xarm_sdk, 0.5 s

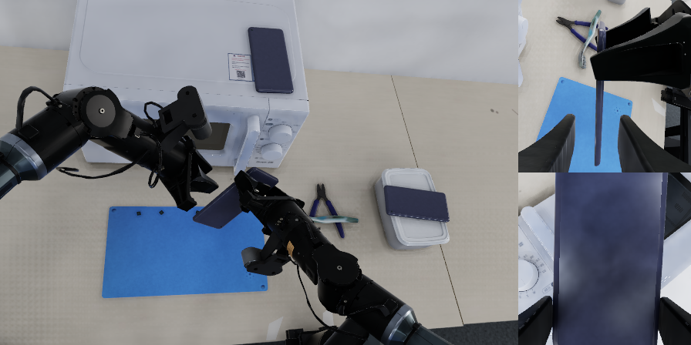R 265 -164 233, 82 34 -46, 3 78 63, 74. L 266 -74 267, -6 -70 -71, -95 -17 25, 30. Camera -5 -10 867, 41 -22 -88, -8 -98 21
right.set_servo_cartesian([264.6, -163.8, 233.0, 126.4, 39.0, 137.1])
right.set_gripper_position(628)
left.set_servo_cartesian([266.4, -73.7, 267.4, 160.6, -41.1, -66.5])
left.set_gripper_position(257)

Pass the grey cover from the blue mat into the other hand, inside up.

right.set_servo_cartesian([267.2, -163.0, 243.0, 124.1, 39.3, 135.1])
right.set_gripper_position(279)
left.set_servo_cartesian([266.2, -73.7, 267.2, 160.6, -41.1, -66.7])
left.set_gripper_position(273)
